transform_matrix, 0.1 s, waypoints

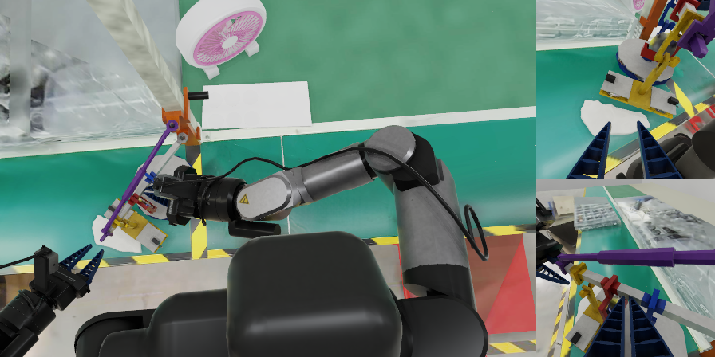R 285 244 183, 20 88 -42, 97 -22 0, 5. L 170 403 91, 68 -51 -53, -42 -86 28, 31. Camera 129 3 1147, 17 -1 -99, -8 -100 0
right matrix: 0.095 0.975 0.203 0.285 0.412 -0.224 0.883 0.244 0.906 0.000 -0.423 0.183; gripper: 0.005
left matrix: 0.601 -0.423 0.678 0.170 -0.034 -0.861 -0.507 0.403 0.798 0.282 -0.532 0.091; gripper: 0.031

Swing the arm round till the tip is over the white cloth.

right matrix: 0.096 0.976 0.196 0.287 0.416 -0.218 0.883 0.247 0.904 -0.003 -0.427 0.183; gripper: 0.004
left matrix: 0.604 -0.422 0.676 0.170 -0.037 -0.862 -0.506 0.403 0.796 0.281 -0.536 0.091; gripper: 0.032
